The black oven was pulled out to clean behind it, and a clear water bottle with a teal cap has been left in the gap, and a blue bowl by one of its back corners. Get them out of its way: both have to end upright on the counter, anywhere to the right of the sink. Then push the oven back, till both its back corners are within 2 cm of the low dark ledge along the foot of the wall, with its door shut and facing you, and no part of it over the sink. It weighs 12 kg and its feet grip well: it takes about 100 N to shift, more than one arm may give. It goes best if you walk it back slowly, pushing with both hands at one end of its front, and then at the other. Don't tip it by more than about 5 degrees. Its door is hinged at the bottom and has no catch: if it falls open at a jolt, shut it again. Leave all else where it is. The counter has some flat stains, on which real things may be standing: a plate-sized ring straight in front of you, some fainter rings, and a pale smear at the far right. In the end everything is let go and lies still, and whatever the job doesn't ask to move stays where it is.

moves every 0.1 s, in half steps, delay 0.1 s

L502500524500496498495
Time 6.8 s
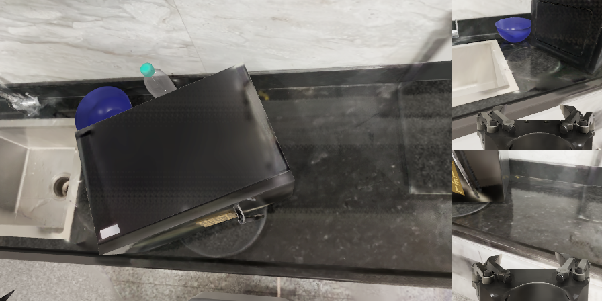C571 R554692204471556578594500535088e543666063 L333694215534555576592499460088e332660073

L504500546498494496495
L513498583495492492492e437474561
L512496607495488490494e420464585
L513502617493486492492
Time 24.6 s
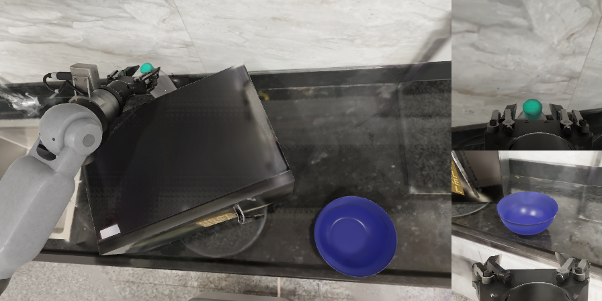C571 R554692204471556578594500535088e543666063 L420662353515562577598499481035e369613214

L498502500500500502464
L498502500500500502468
L498502500500500502468
L500502500500500500468
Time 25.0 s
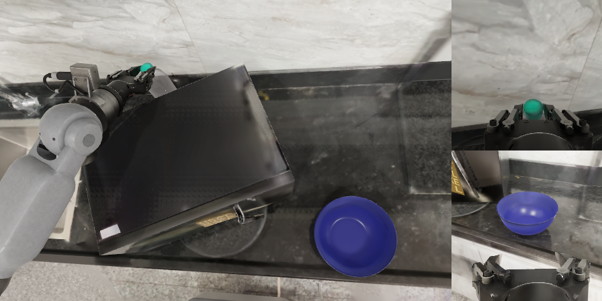C571 R554692204471556578594500535088e543666063 L420662353515562577598499481032e369613214

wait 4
L500492500
L500482500
L496468498
L494456498
L496464500e507474491
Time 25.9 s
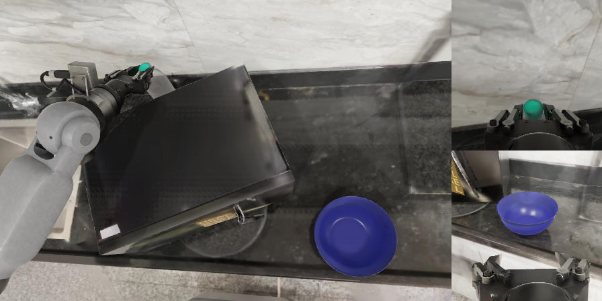C571 R554692204471556578594500535088e543666063 L419658353515563576598500481032e369611214

L498480500e508480493
L496492502
L500494500
L502494500
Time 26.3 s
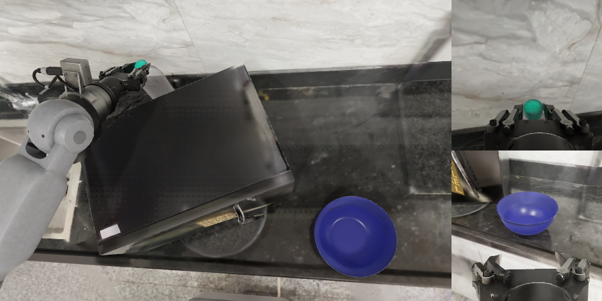C571 R554692204471556578594500535088e543666063 L419657353515563577598500481032e370609213

L502492500
L500494502
hold
hold
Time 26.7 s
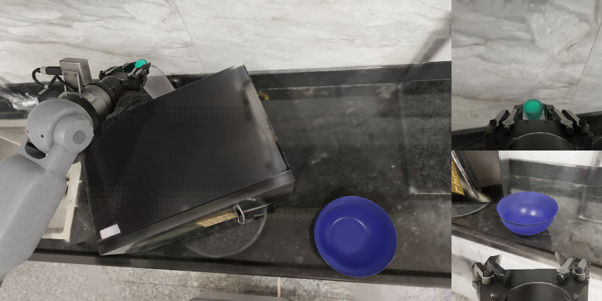C571 R554692204471556578594500535088e543666063 L419656353515562577598499481032e369609213

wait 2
L478500498500498500490
L456500495500496500490
L415498497500490500490
L391498497500486502490e458484479
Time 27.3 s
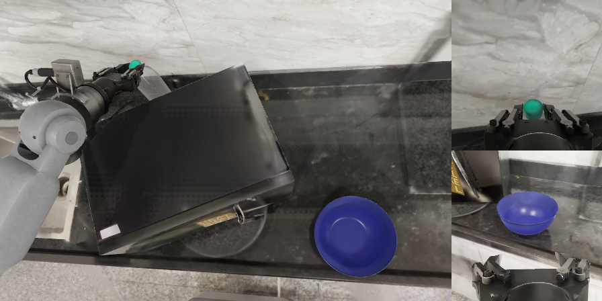C571 R554692204471556578594500535088e543666063 L411656352513562577599499484032e366608211

L377500498500484500490e458484475
L373502498500484502490
L372506500500484500490
L374510500500486500490
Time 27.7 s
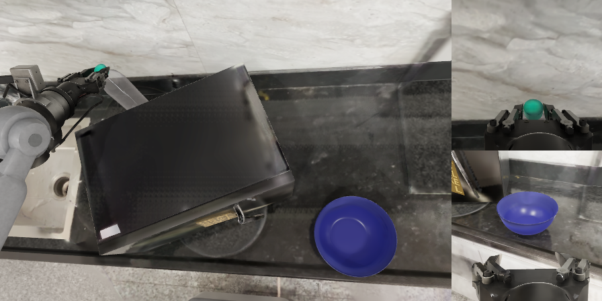C571 R554692204471556578594500535088e543666063 L387656352504562578600499495032e358606207

L390512503500488500490
L404512504500488502490e485500491
L432516501500490502490e496496496
L446516502500492502490
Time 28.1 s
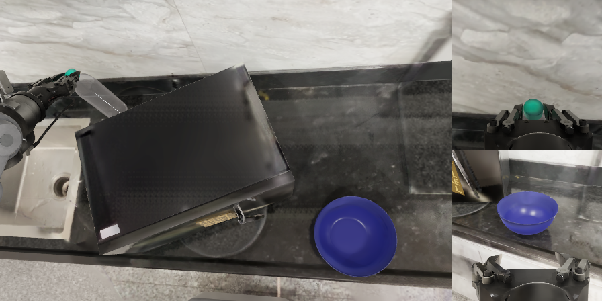C571 R554692204471556578594500535088e543666063 L368659353498562578600499503032e353607205

L464516503
L470522502
L482520499498498500530
L490510499498498500530e504496500
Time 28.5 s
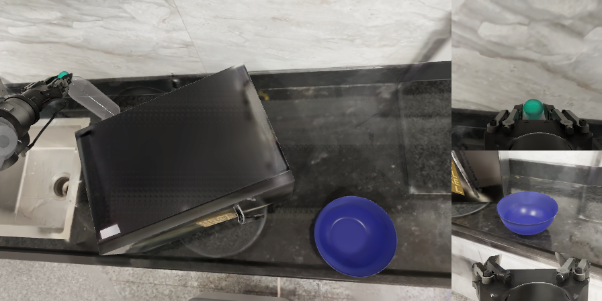C571 R554692204471556578594500535088e543666063 L363661353497562578600499505034e352608205

L498506498500500500527
L498502500500500500509
hold
hold
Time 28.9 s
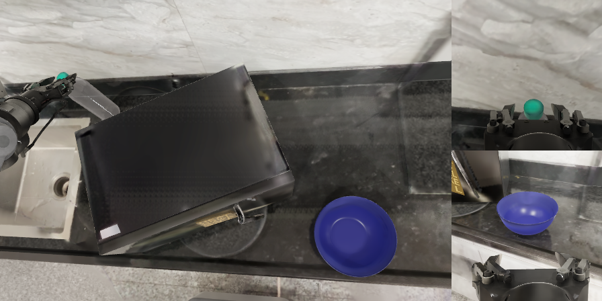C571 R554692204471556578594500535088e543666063 L362662353496562578600499506061e352607205

L502504500
L502504500
hold
hold
